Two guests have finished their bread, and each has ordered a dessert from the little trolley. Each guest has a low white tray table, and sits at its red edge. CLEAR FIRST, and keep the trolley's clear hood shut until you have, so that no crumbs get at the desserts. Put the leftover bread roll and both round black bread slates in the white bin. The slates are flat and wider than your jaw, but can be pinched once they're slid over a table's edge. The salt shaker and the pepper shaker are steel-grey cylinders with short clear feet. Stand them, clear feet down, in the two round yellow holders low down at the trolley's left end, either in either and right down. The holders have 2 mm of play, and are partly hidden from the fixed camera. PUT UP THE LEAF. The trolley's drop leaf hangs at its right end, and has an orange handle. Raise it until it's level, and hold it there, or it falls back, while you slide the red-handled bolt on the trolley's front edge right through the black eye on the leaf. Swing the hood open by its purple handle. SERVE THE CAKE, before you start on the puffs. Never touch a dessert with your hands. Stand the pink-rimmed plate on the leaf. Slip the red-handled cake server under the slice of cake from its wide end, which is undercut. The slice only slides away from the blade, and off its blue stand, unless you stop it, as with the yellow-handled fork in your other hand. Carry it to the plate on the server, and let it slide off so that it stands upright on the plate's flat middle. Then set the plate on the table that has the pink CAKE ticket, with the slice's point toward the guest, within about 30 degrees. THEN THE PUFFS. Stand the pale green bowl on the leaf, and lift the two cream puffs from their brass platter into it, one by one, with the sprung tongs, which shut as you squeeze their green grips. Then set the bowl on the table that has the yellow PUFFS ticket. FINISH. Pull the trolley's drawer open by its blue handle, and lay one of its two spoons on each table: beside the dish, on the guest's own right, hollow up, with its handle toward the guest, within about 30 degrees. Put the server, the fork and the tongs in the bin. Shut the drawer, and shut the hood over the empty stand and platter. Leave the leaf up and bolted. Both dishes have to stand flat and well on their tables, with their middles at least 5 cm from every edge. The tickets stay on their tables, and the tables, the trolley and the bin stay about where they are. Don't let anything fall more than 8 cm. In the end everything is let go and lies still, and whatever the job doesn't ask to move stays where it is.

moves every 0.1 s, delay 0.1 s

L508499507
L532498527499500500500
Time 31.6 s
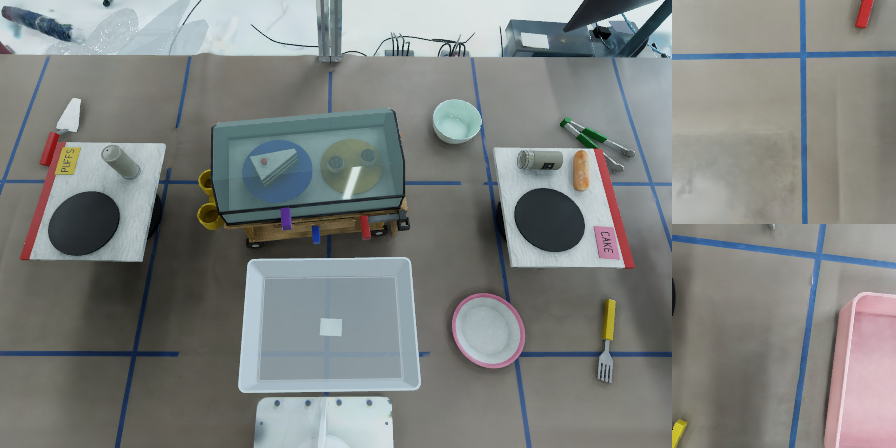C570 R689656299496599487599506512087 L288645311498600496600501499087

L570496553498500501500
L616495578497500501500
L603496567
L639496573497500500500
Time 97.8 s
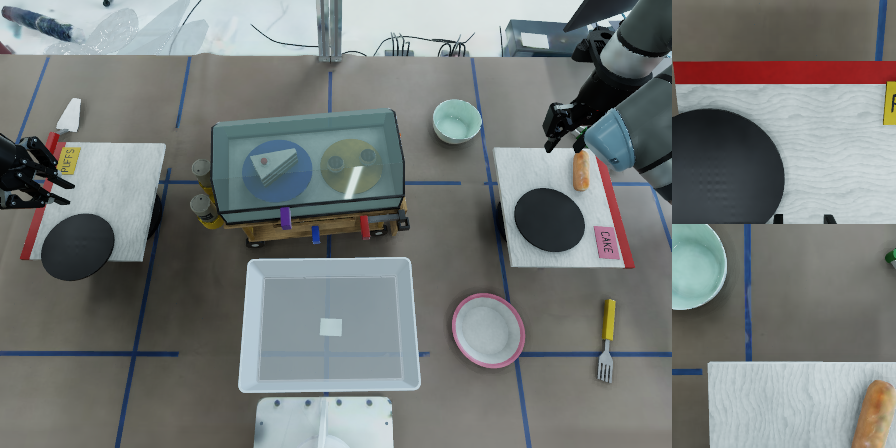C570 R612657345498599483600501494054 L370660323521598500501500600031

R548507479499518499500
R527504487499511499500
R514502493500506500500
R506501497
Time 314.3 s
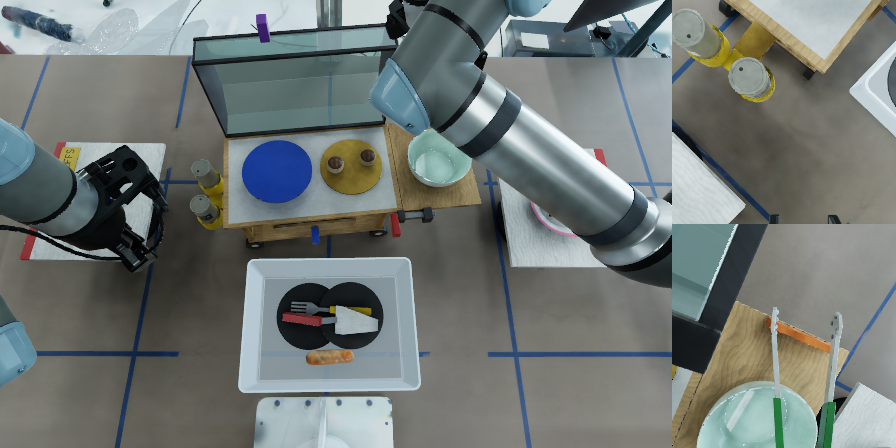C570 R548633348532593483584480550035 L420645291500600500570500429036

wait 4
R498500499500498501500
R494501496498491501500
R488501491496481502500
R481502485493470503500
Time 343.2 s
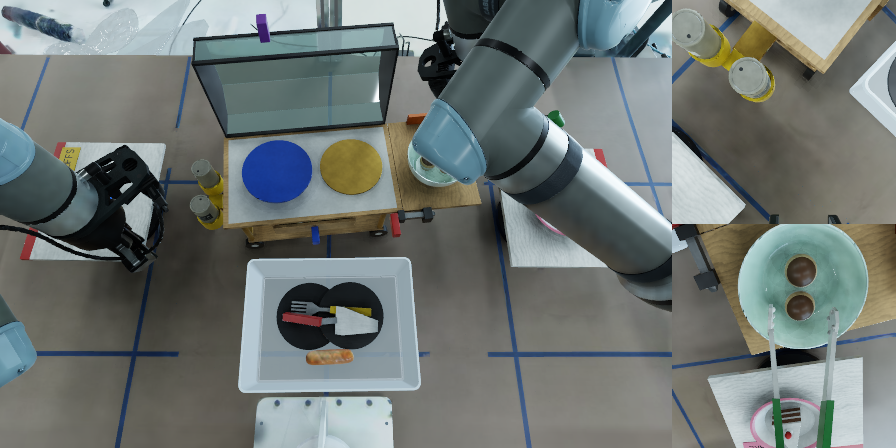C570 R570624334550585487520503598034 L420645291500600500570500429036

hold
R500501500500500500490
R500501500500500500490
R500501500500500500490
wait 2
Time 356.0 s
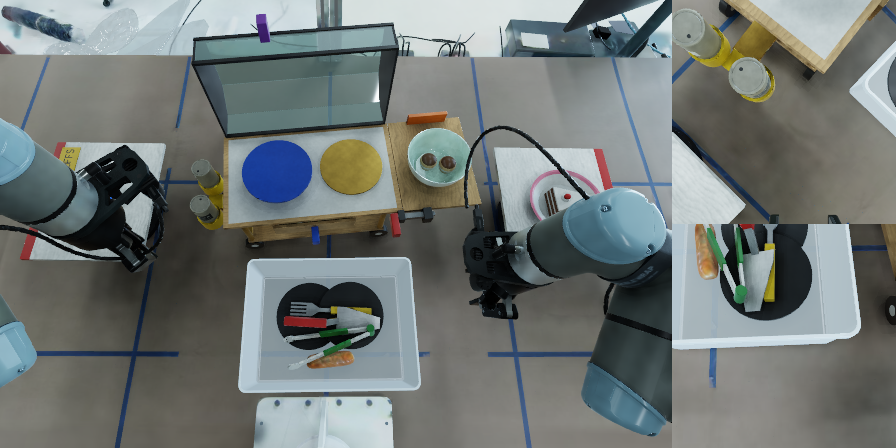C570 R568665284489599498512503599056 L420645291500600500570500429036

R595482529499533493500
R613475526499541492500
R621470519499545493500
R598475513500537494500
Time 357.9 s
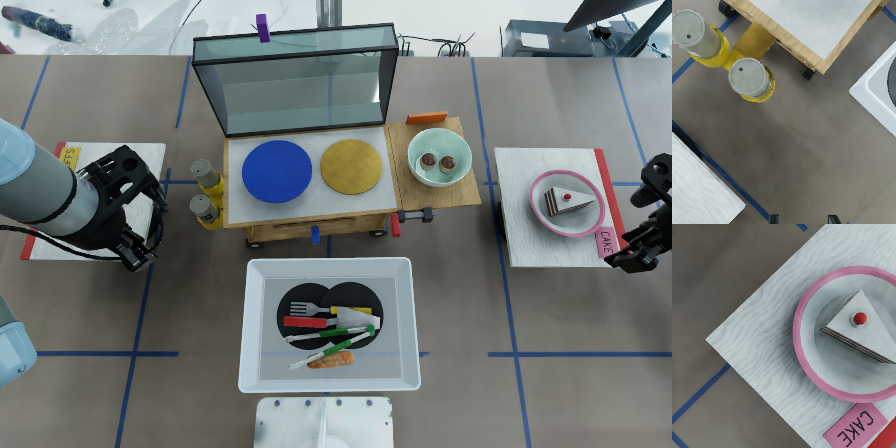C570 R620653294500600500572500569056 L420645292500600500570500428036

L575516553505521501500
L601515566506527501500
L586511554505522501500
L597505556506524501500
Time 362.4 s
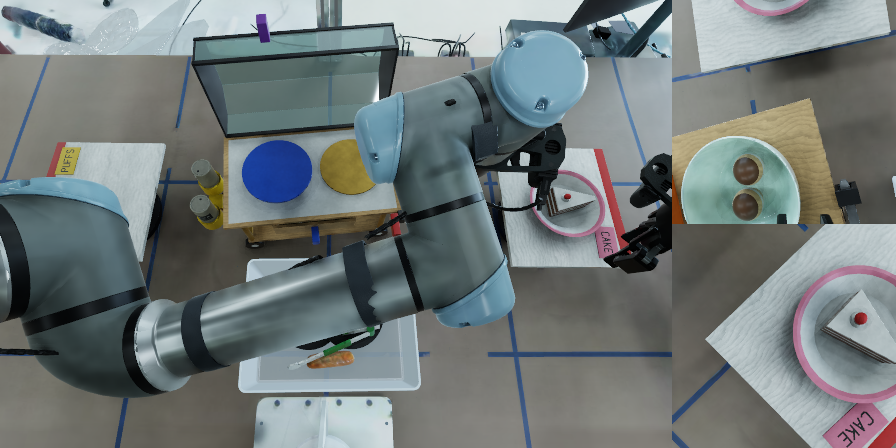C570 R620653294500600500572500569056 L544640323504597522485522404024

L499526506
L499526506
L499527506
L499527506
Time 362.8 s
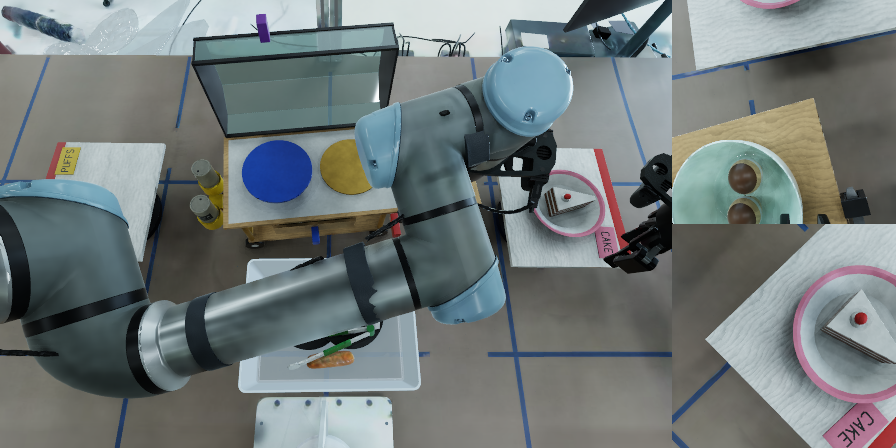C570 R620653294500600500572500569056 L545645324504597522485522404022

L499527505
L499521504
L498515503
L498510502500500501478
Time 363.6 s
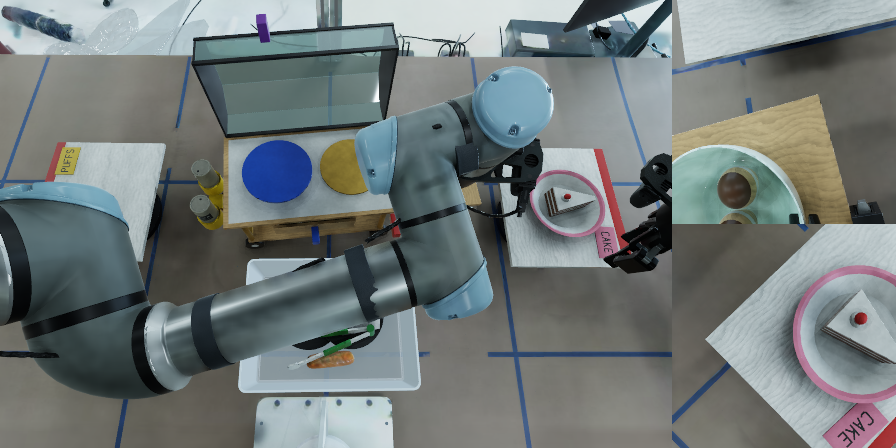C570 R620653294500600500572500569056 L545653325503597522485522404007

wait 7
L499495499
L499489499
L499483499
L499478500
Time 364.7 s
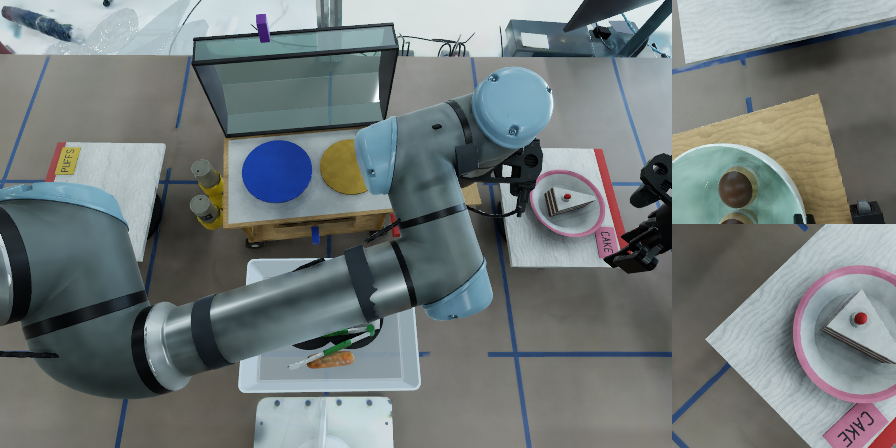C570 R620653294500600500572500569056 L545652325503597522485522404004

L500474501
L501477502
L501476502
L501475502
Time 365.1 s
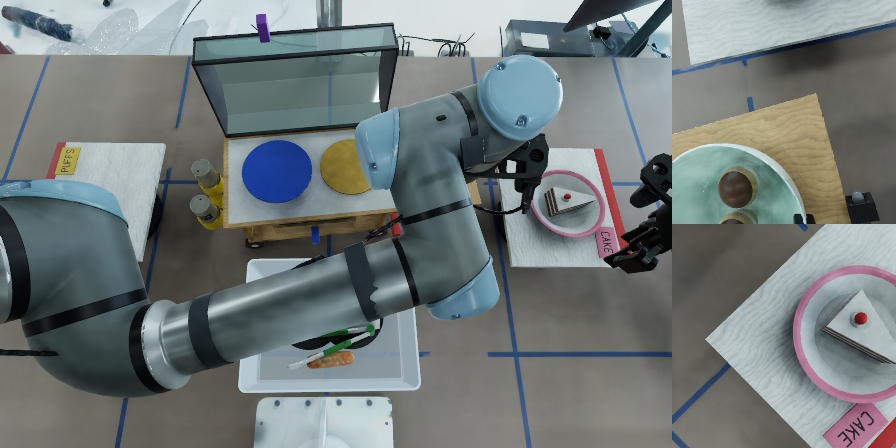C570 R620653294500600500572500569056 L544648325503598522485522404004

L501473502
L501472502
L501471502
L501476502
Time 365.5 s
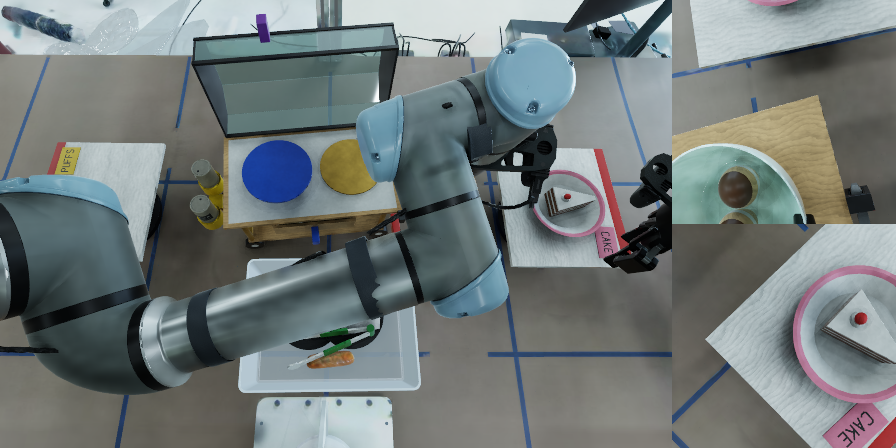C570 R620653294500600500572500569056 L544643325503598522485522404004

L501482502
L501487502
L500491502
L500494501
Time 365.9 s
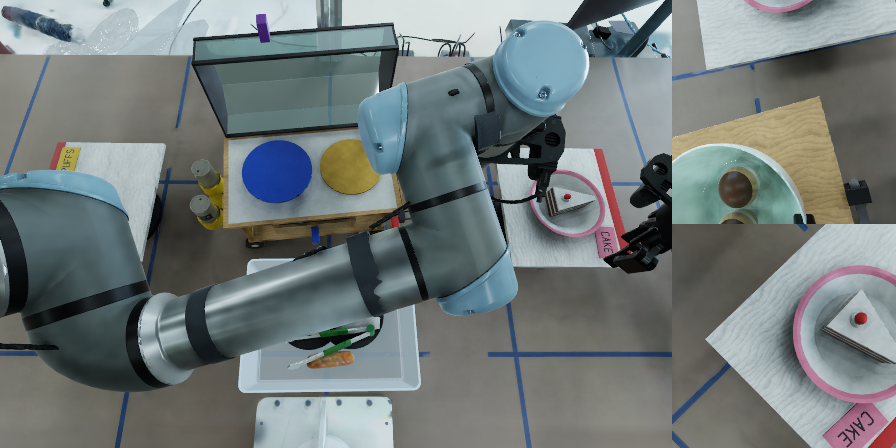C570 R620653294500600500572500569056 L544639325503598522485522404004

L500496501
hold
hold
hold
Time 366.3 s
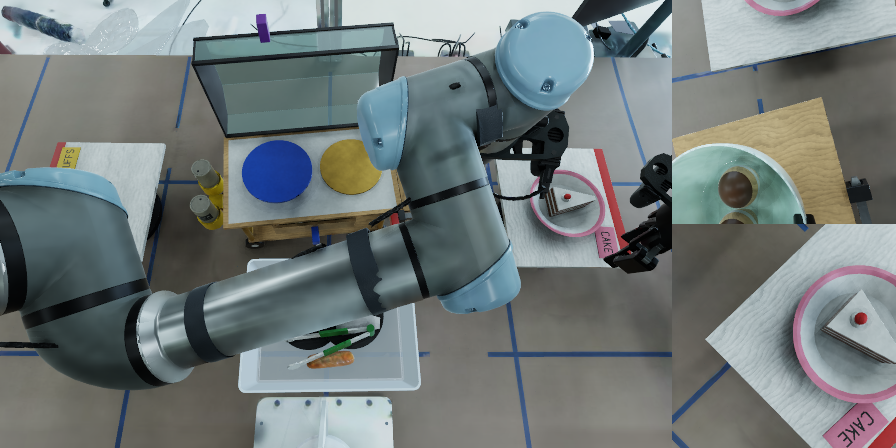C570 R620653294500600500572500569056 L545637325503597522485522404004

L500502500
L500502500
L500502500
L500502500
L500502500
L500502500
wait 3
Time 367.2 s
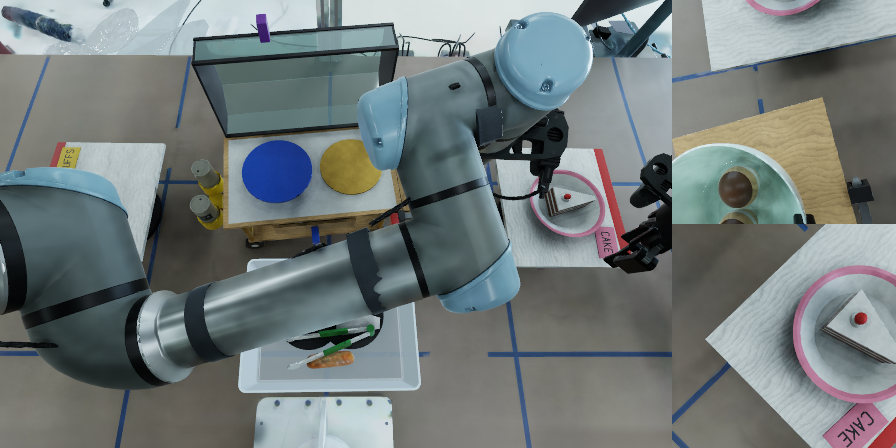C570 R620653294500600500572500569056 L545638326503597522485522404004

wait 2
L496501500
L484504502
L465507505
L442511509
L418512513
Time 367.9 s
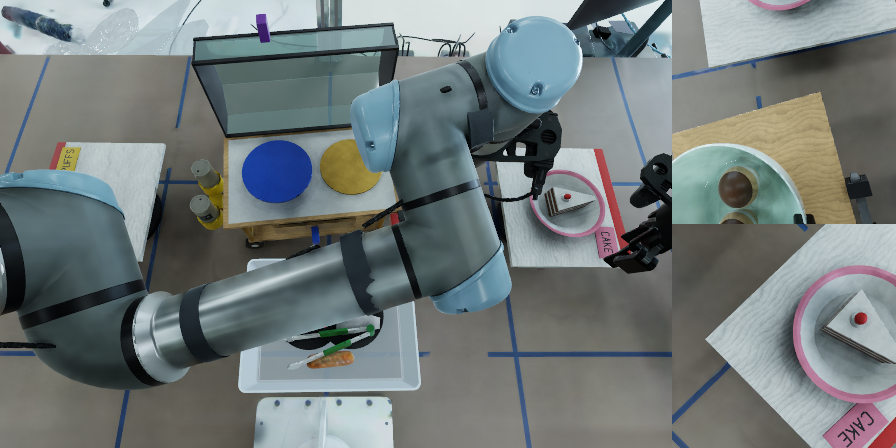C570 R620653294500600500572500569056 L542639326504597522485522404004

L396512512
L378509509
L364504503
L392501501
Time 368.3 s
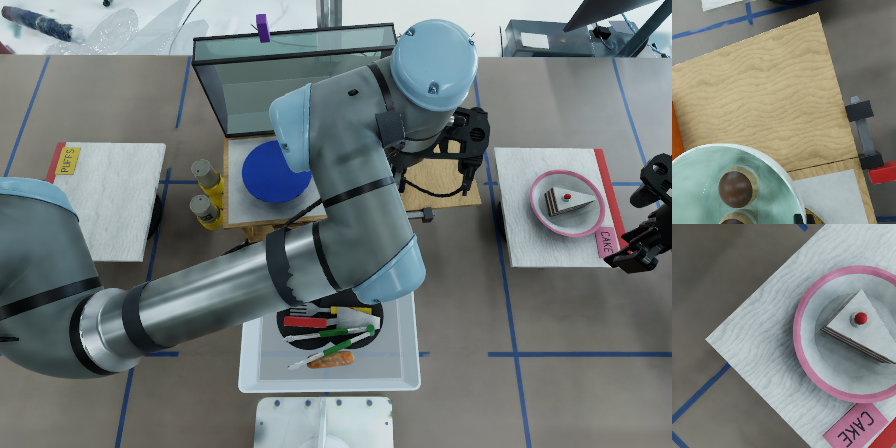C570 R620653294500600500572500569056 L515642329504597522485522404004

L387496495
L385491489
L378485483
L377481478
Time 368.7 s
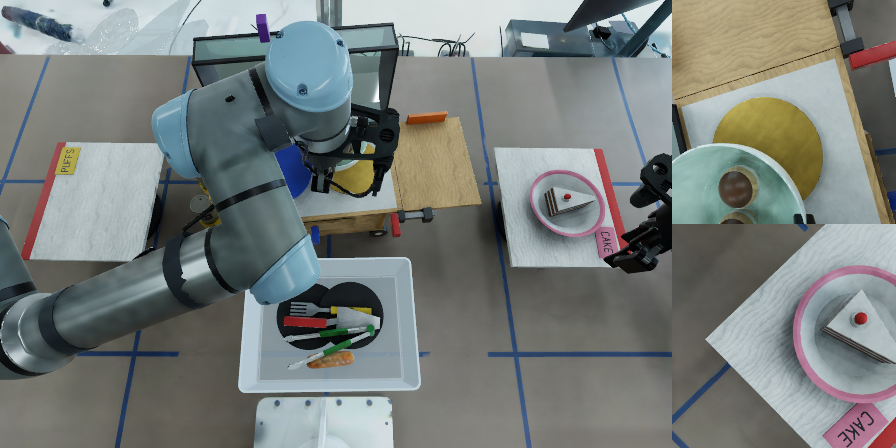C570 R620653294500600500572500569056 L492642328504597522485522404004

L387478476
L404479476
L428482480
L453487486
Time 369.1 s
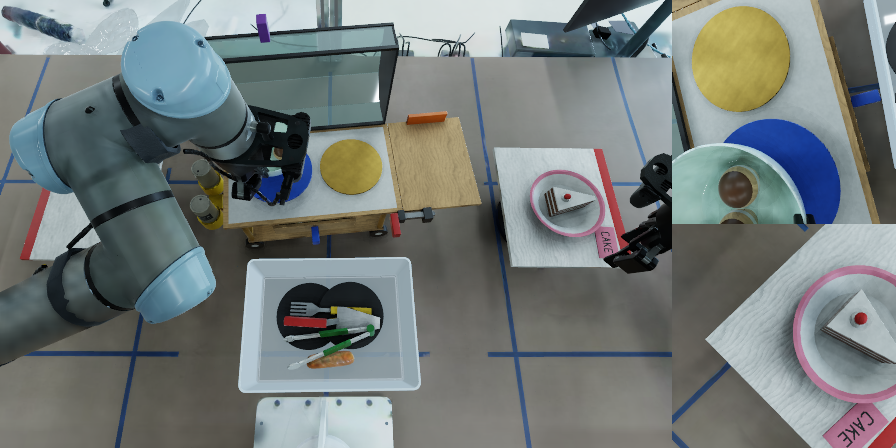C570 R620653294500600500572500569056 L465637323504597522485522404004

L472492492
L485495496
L492497499
L495498500
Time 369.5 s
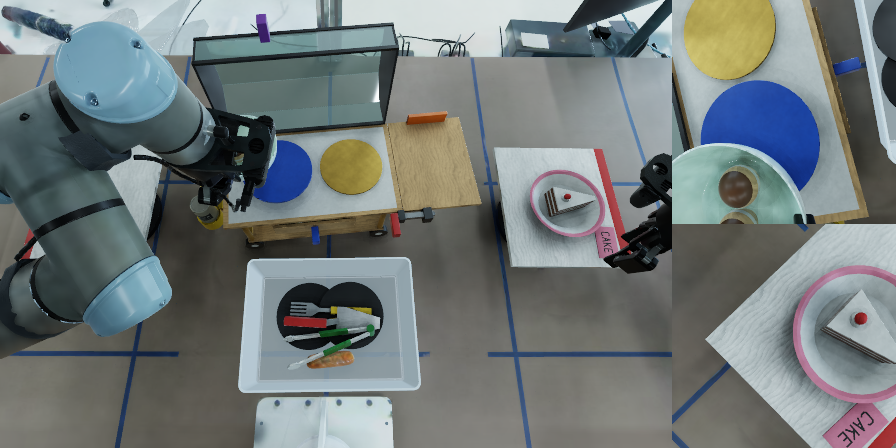C570 R620653294500600500572500569056 L456635320504597522485522404004

L497498500
L498499500
hold
hold
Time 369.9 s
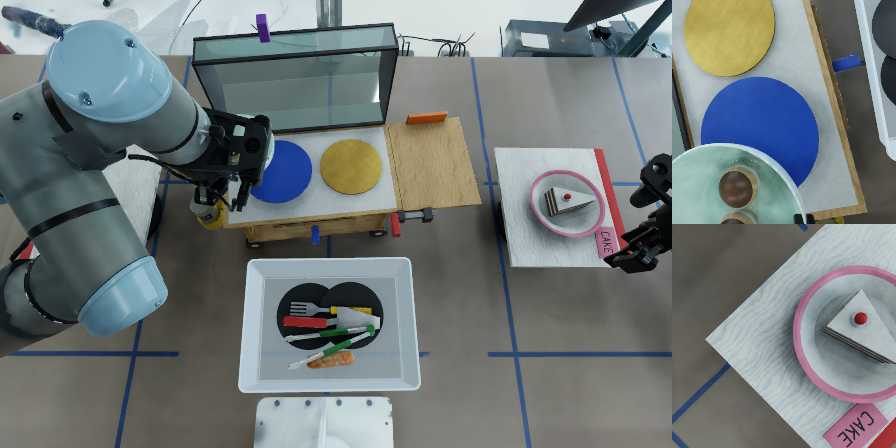C570 R620653294500600500572500569056 L455635320504597522485522404004

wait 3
L495504502
L478513507
L453526514
L422540519
L390550521501500500497
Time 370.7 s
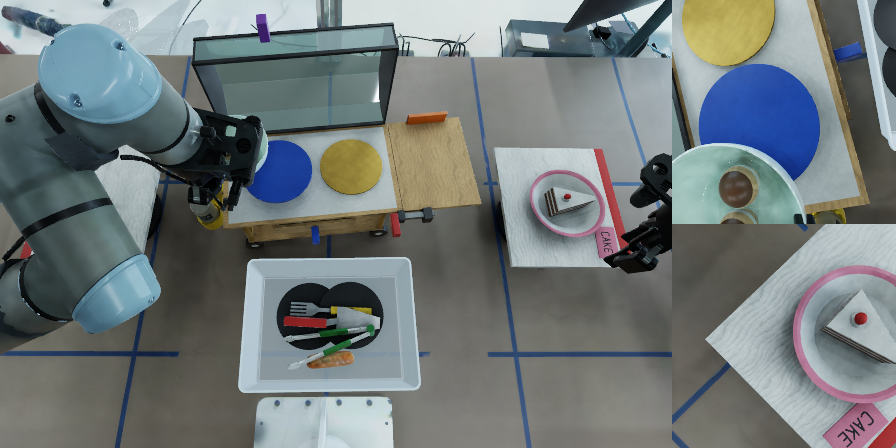C570 R620653294500600500572500569056 L451637321504597522485522404004

L406542517
L386543512
L370542504
L394532501
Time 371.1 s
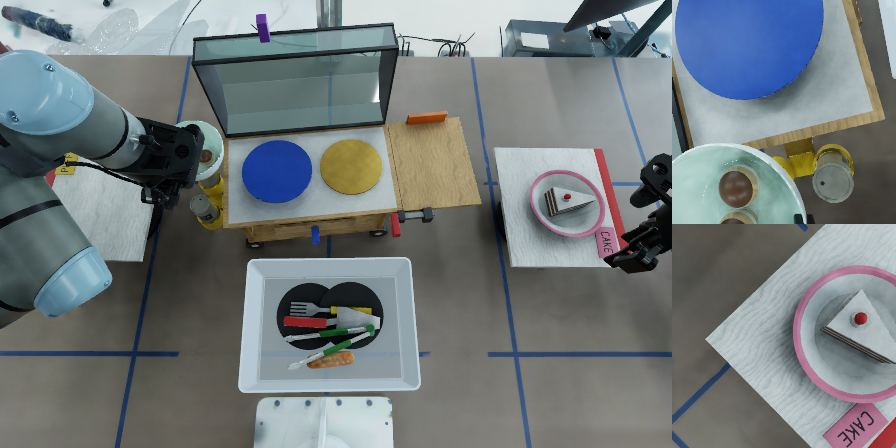C570 R620653294500600500572500569056 L426648326504597523485523404004

L380531493
L375526484501500499497
L400519485
L399516479
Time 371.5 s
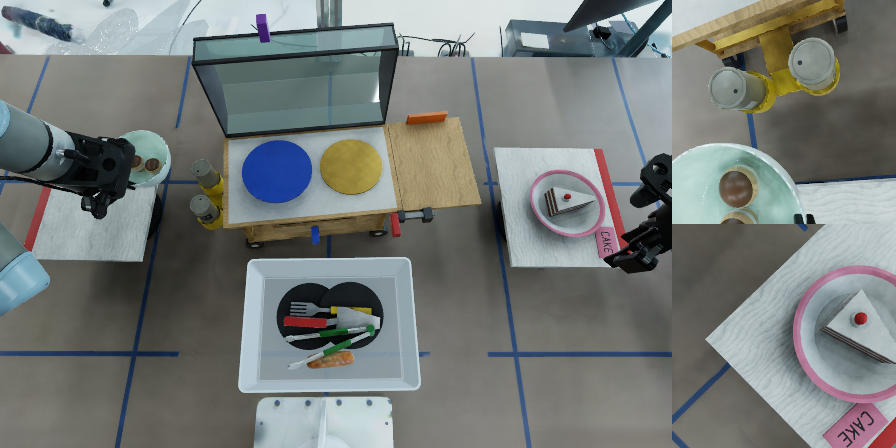C570 R620653294500600500572500569056 L394657325504597523485524404004

L410512477
L426508479
L448506484
L468503490
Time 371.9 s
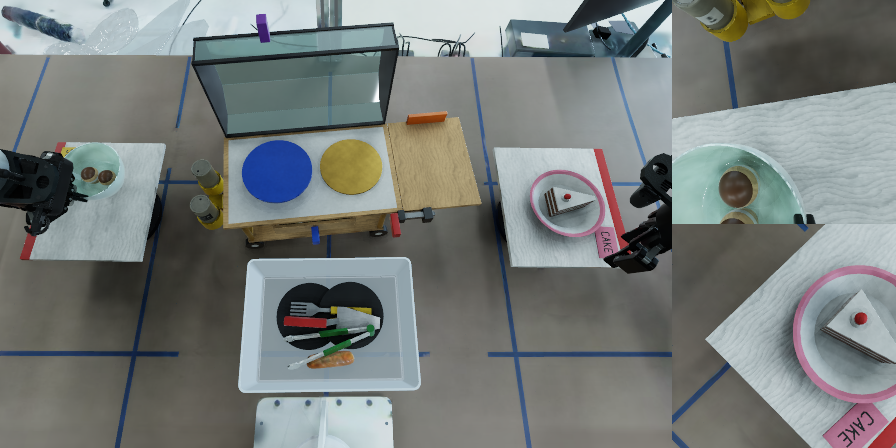C570 R620653294500600500572500569056 L376659321504597524485524404004

L483502494
L492501497
L496501499
L498501500
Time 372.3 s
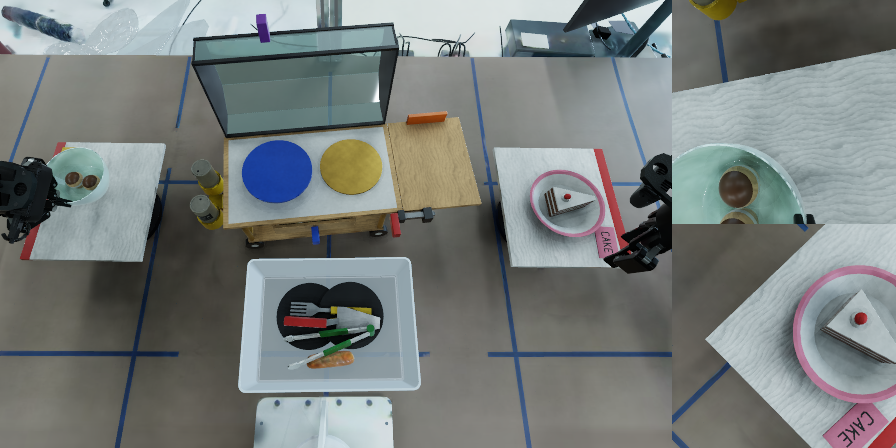C570 R620653294500600500572500569056 L370659319504597524485524404004

hold
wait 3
L501504500
L501507500
L501511500
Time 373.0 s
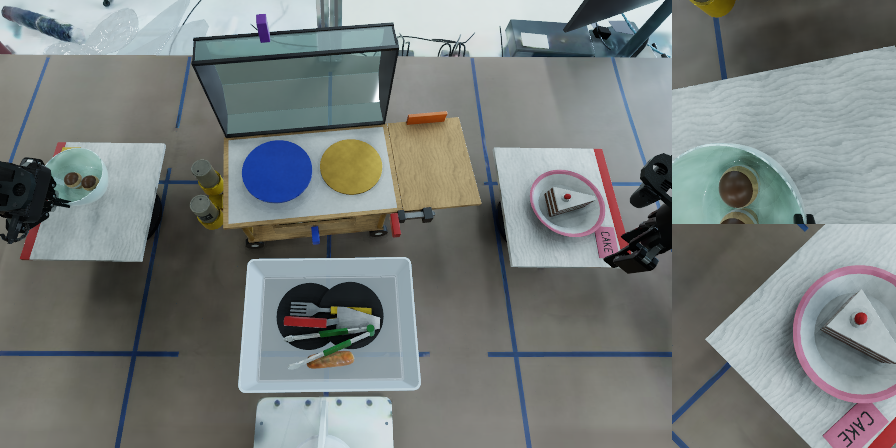C570 R620653294500600500572500569056 L370660319504597524485524404004

L501514500
L501515500
L501515500
L502516500
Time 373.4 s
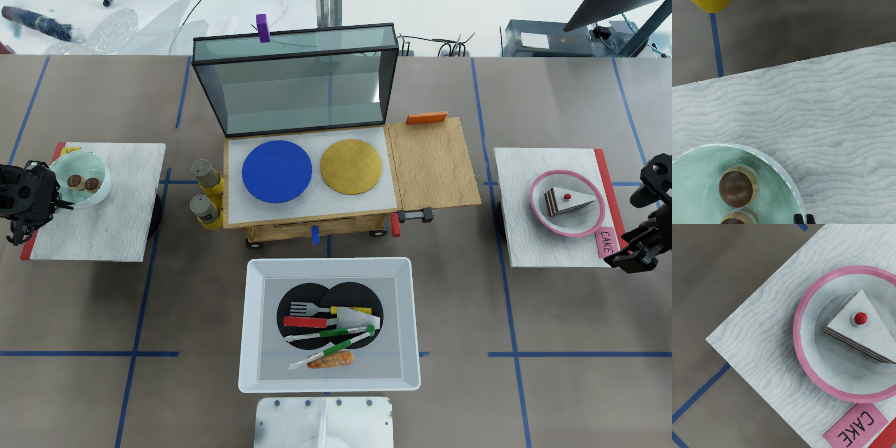C570 R620653294500600500572500569056 L369663319504597524485524404004

L502516499
L502512499
L502508499
L502505500500500500519
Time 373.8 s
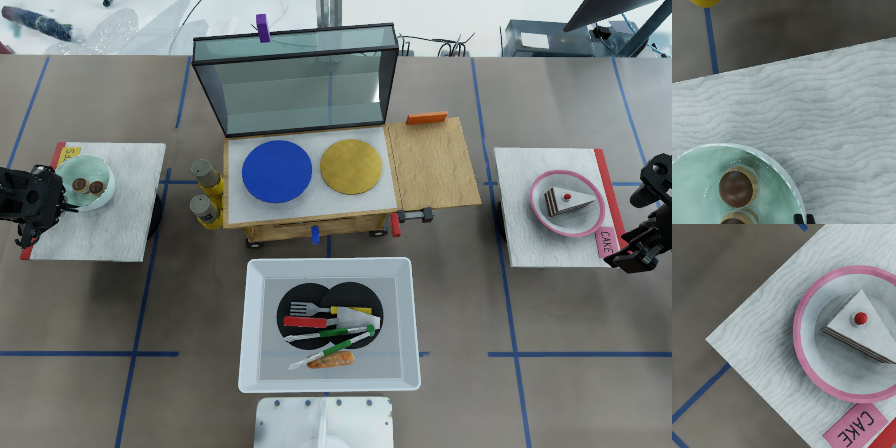C570 R620653294500600500572500569056 L369666319504597524485524404004

L501502500500500500519
L501501500500500500519
L501500500500500500519
L501500500500500500508
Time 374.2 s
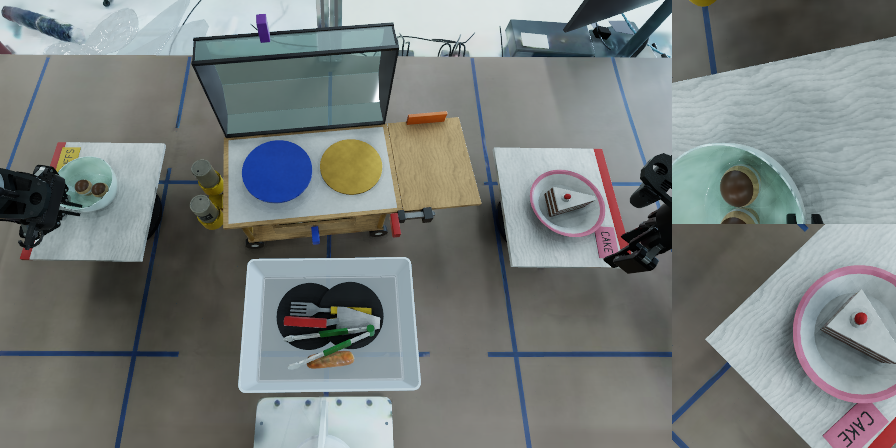C570 R620653294500600500572500569056 L370667319504597524485524404018

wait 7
L499493498
L499488497
L499482496
L498479495
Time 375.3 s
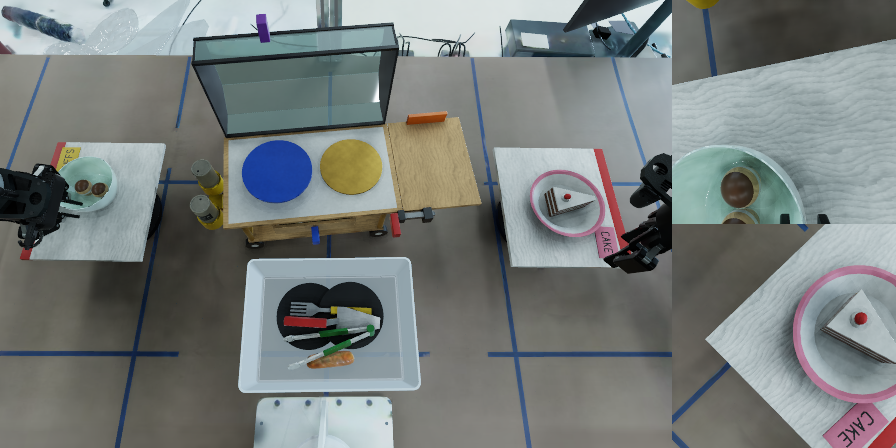C570 R620653294500600500572500569056 L370666318504597524485524404022

L498482496
L498481496
L498480496
L499478496
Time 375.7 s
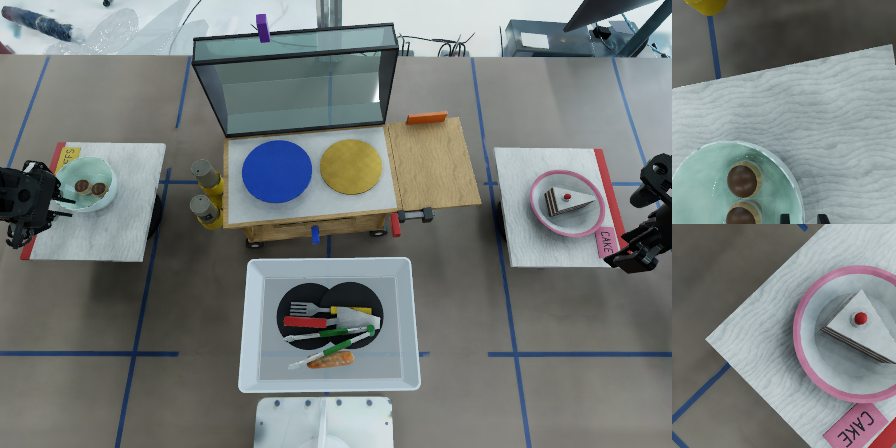C570 R620653294500600500572500569056 L370662317504597524485524404022

L499476496
L499481497
L499486498
L499492499
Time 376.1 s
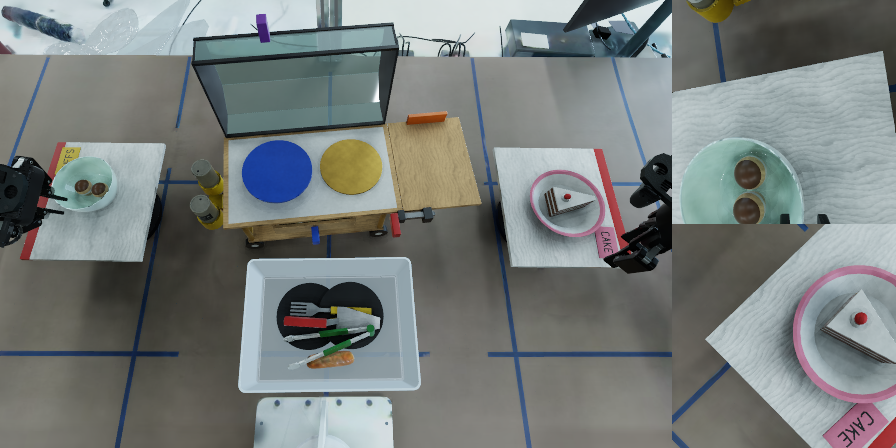C570 R620653294500600500572500569056 L370657316504597524485524404022

L499495499
L499498500
hold
hold
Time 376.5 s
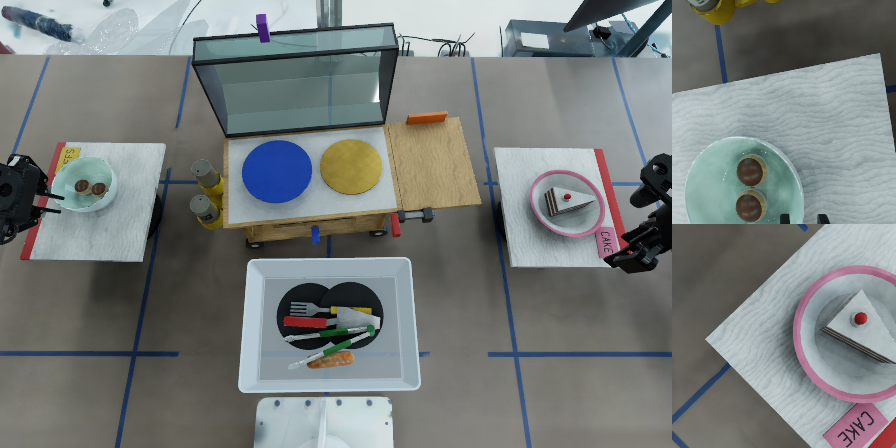C570 R620653294500600500572500569056 L370655316504597524485524404022

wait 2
L502500500
L507501501500497499500
L515502502499493498500
L525503504498488497500
L536505505497483496500
L546506506496478495500
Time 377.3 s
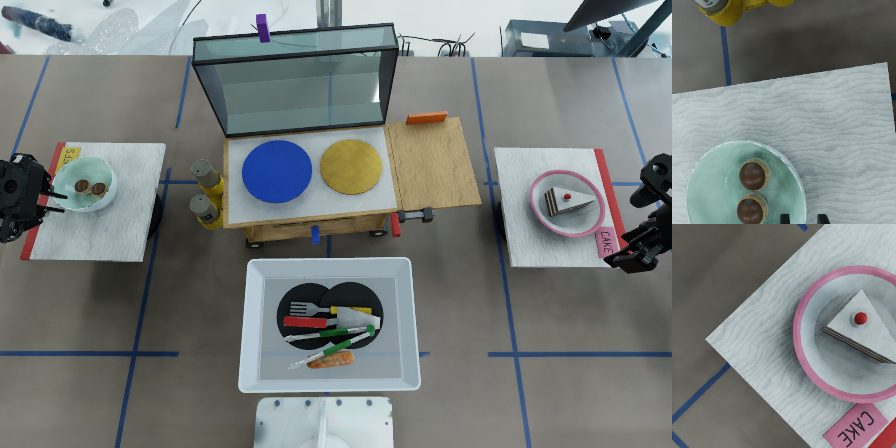C570 R620653294500600500572500569056 L372655317504597523490524403022

L555507506495473495500
L563507505494469494500
L569507503494466494500
L575506501493464494500
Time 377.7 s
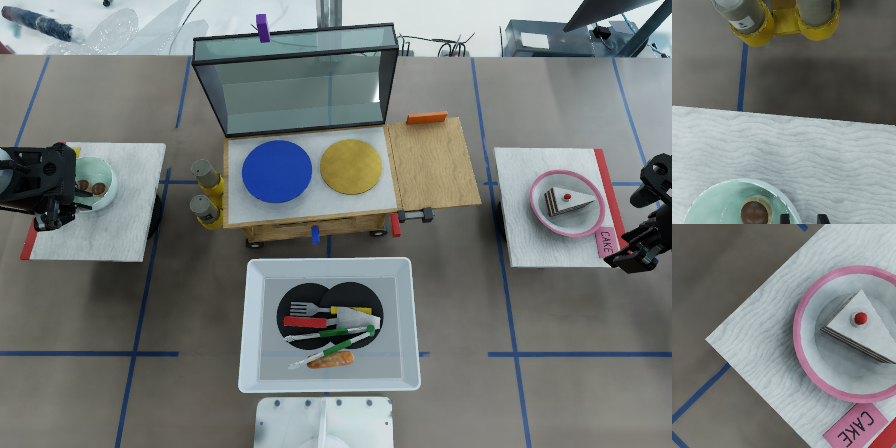C570 R620653294500600500572500569056 L386656318504598520515519403022

L579504498493462494500
L581502495493461495500
L582500491493461495500
L581499488493461496500
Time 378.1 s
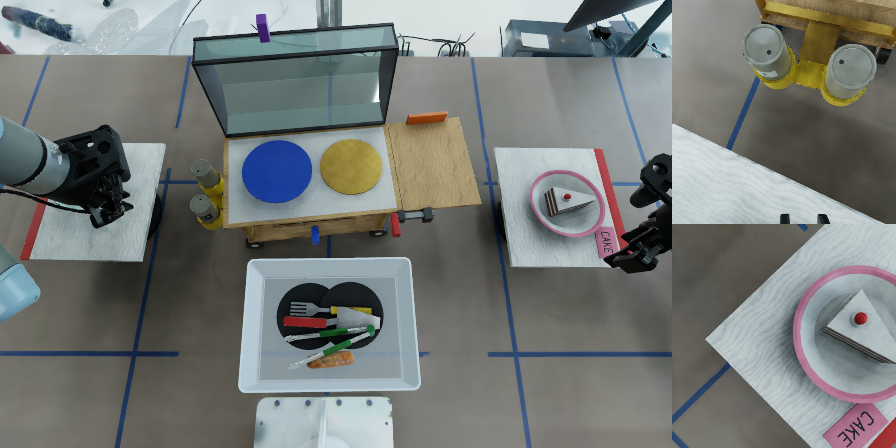C570 R620653294500600500572500569056 L402657318503599516542513410022

L578497486494463496500
L574496484494464497500
L568495484495467497500
L561494484495470498500
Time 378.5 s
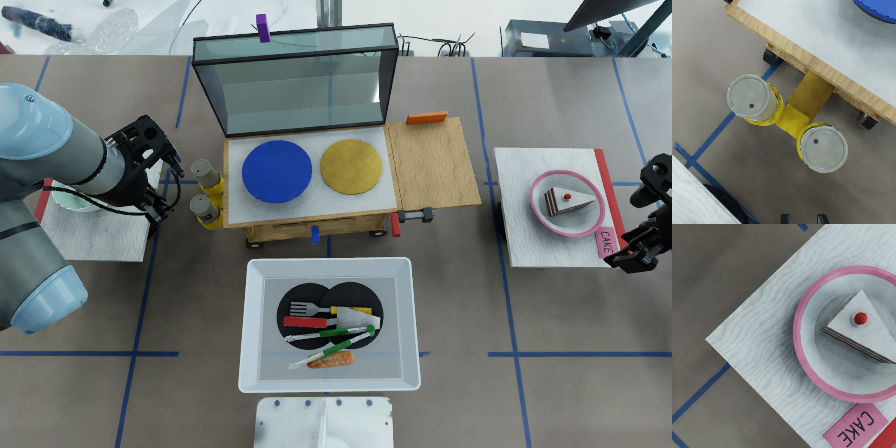C570 R620653294500600500572500569056 L423656315502599511571506430022

L552494485496475498500
L542495486497480499500
L531496489498485499500
L520498493498490499500
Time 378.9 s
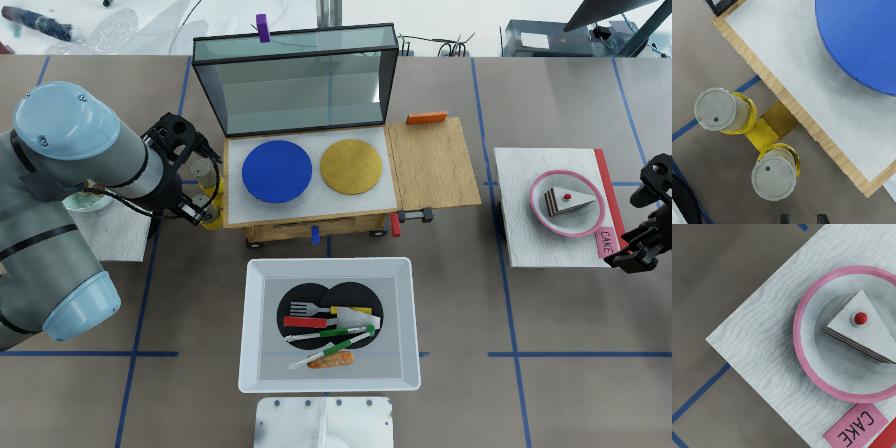C570 R620653294500600500572500569056 L434655312502600509583503444022

L512499495499494500500
L507500497
L504501498
L502502499
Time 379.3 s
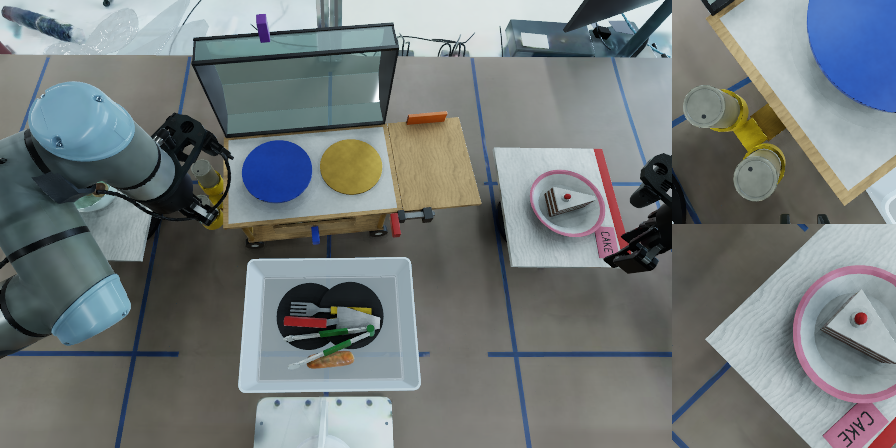C570 R620653294500600500572500569056 L437654310502600508586503449022

L502502499
L501502499
hold
hold
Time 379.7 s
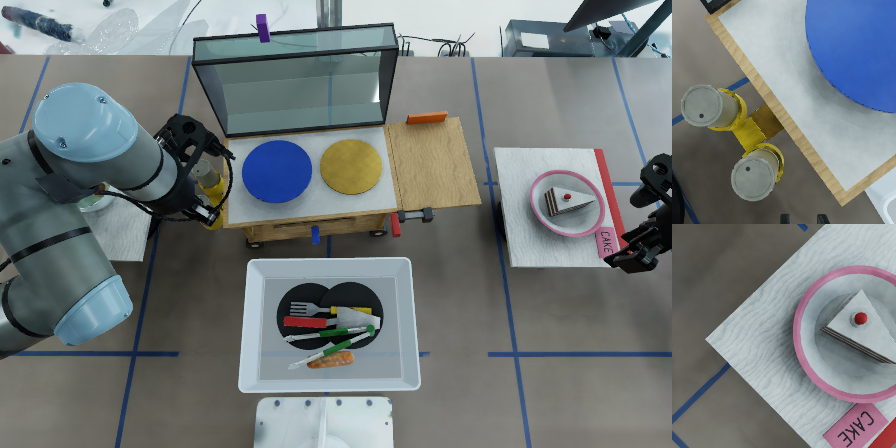C570 R620653294500600500572500569056 L438654310501600508586503450022

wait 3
L504500501500499500500
L514502501499495499500
L530504502498489499500
L549507501497482499500
L567508500497476499500
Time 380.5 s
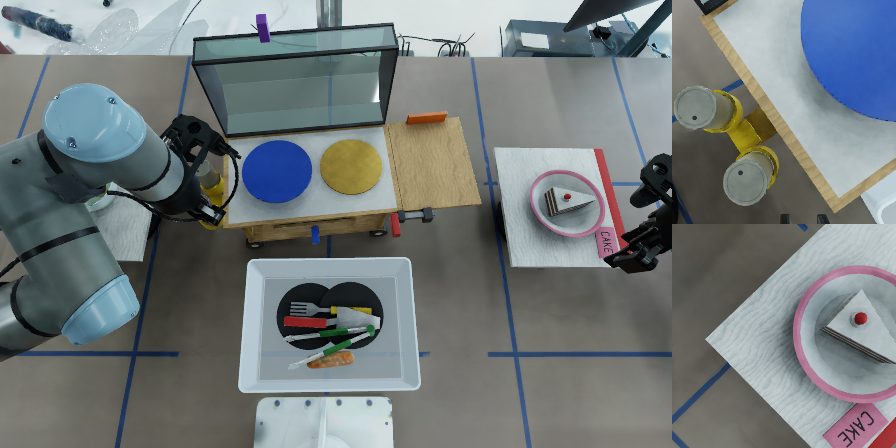C570 R620653294500600500572500569056 L441655310501600507588502453022

L582508497496470499500
L593505494496467499500
L598502490495465499500
L598498487495466500500
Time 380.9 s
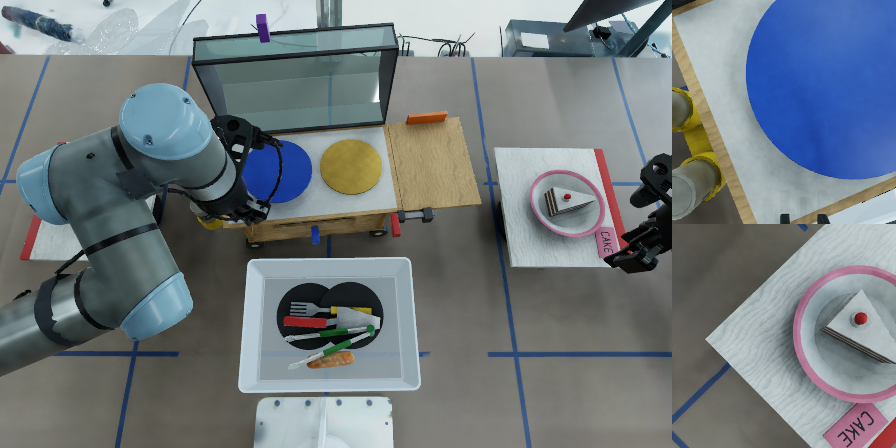C570 R620653294500600500572500569056 L459657310501600505597500474022

L591495485496468500500
L578493486496473501500
L559493488497479501500
L539495492498486500500
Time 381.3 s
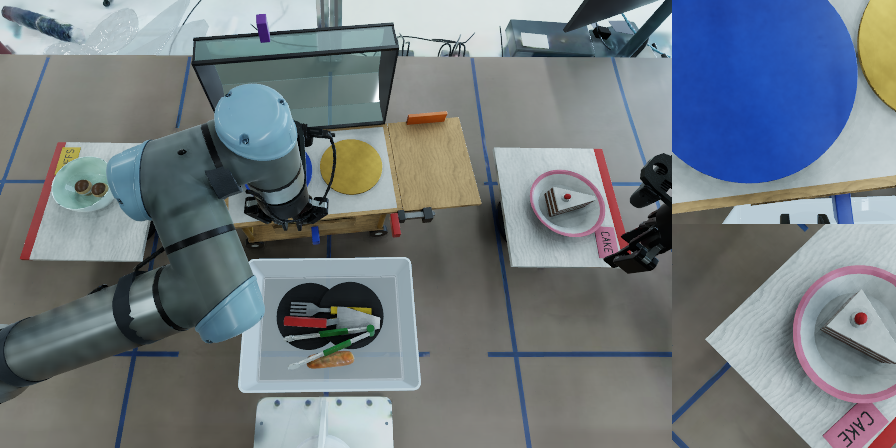C570 R620653294500600500572500569056 L481656307500600501600500501022

L523497495499492500500
L512498497500496500500
L506499498
L503499499
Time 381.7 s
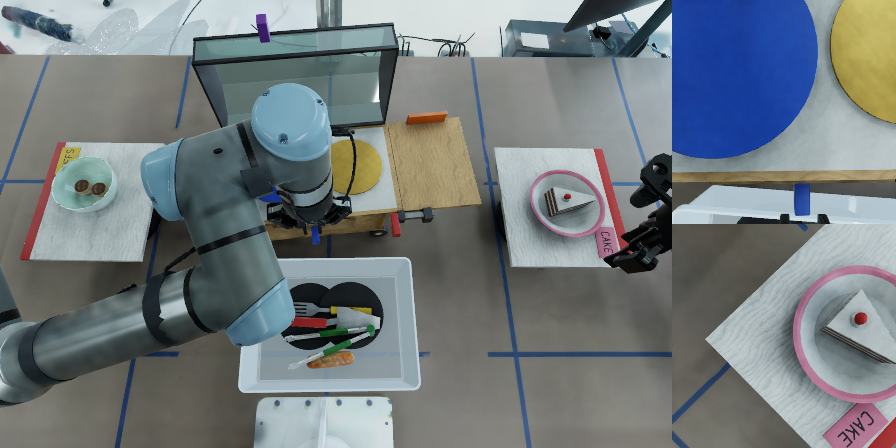C570 R620653294500600500572500569056 L488656305500600500600500510022

hold
hold
hold
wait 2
L499506500500500500514
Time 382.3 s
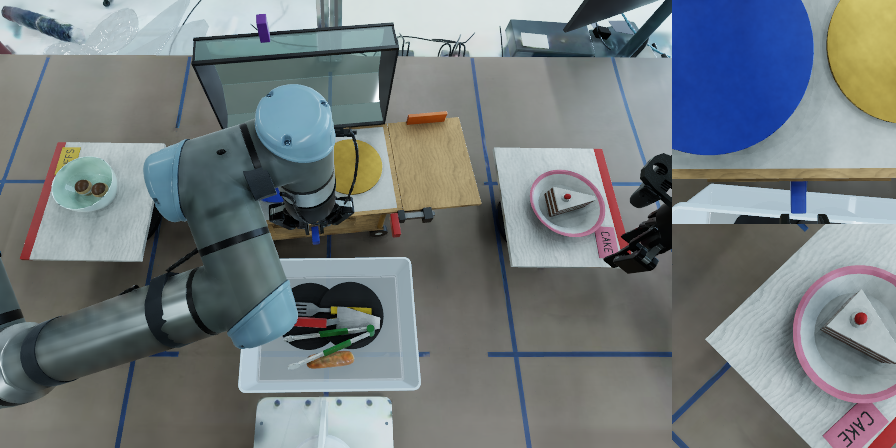C570 R620653294500600500572500569056 L488655305500600500599500510022

L500512500500500500514
L500518500500500500514
L500523500500500500514
L500525500
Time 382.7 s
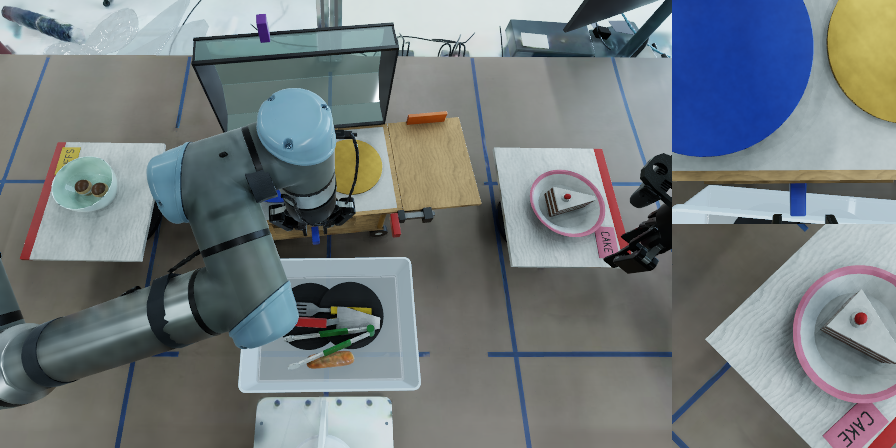C570 R620653294500600500572500569056 L489657305500600500599500510034

L500520500
L499520500
L499521500
L499523500
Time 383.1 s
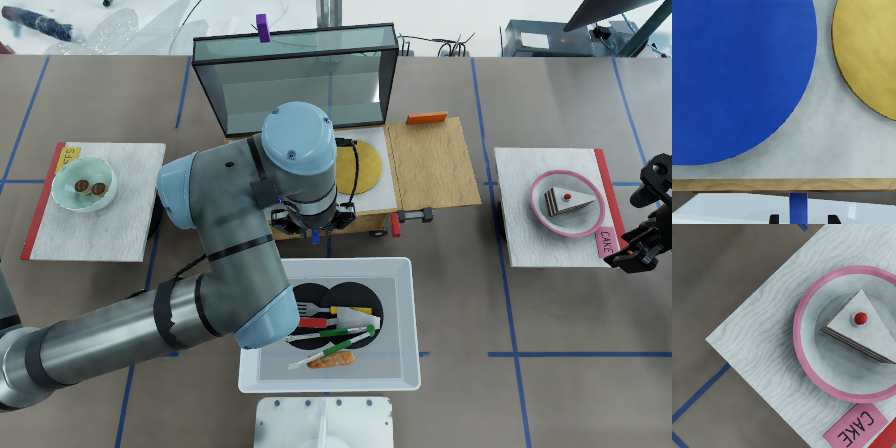C570 R620653294500600500572500569056 L489662305500600500599500510036

L499524500
L499525501
L499520500
L499514500
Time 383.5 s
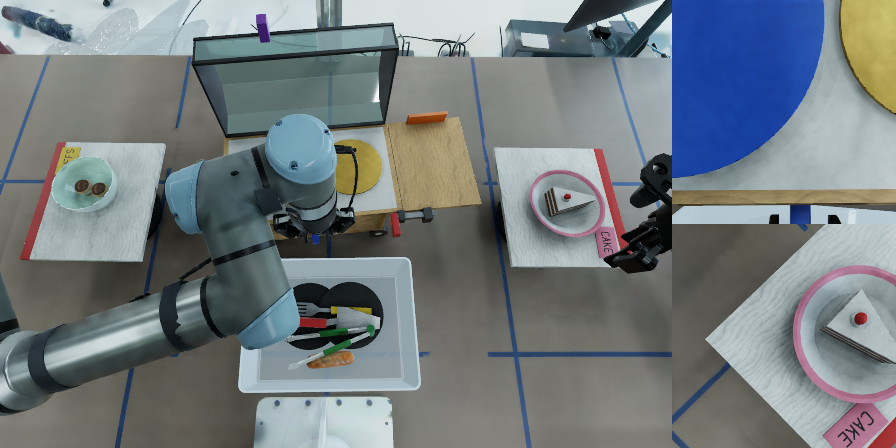C570 R620653294500600500572500569056 L489668305500600500599500510036

L499509500
L499505500500500500464
L499503500500500500464
L499502500500500500464
